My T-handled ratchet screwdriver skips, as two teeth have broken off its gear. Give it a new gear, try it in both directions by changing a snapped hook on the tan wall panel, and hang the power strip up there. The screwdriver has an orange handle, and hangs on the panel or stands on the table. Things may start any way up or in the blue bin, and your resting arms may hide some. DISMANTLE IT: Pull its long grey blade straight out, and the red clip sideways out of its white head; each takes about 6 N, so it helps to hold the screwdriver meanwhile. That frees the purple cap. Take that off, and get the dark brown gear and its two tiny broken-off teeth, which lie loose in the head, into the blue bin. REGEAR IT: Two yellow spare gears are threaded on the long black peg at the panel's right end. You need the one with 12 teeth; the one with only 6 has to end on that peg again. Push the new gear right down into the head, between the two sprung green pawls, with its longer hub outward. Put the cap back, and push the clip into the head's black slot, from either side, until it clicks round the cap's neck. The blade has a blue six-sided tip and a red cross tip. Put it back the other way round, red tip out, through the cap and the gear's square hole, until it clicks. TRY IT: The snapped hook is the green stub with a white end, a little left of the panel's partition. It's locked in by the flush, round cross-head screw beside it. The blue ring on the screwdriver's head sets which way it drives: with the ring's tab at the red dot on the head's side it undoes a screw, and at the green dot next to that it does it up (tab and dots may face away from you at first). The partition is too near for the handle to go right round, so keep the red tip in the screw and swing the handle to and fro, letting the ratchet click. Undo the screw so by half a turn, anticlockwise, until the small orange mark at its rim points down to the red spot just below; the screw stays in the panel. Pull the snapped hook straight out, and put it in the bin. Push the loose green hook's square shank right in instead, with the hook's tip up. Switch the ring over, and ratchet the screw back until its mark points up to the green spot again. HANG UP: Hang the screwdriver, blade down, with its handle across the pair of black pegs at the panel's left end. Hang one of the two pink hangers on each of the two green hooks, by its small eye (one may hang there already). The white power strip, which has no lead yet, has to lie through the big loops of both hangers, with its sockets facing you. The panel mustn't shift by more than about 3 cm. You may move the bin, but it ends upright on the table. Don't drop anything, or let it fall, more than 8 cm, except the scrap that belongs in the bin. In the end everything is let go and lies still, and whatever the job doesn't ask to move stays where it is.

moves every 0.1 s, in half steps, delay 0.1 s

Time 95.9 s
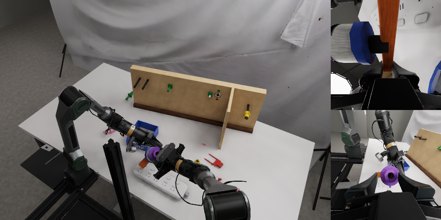C544 R490710404436542564563482575055 L494727425585549478467580549022

R501504514
R503504511
R504504509
R504504509
R503504507
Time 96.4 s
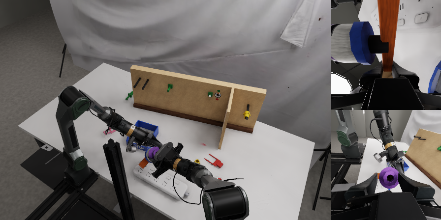C544 R490710405437543565564481574055 L494727425585549478467580549022

R502502504
hold
hold
hold
hold
R500502500500498500460
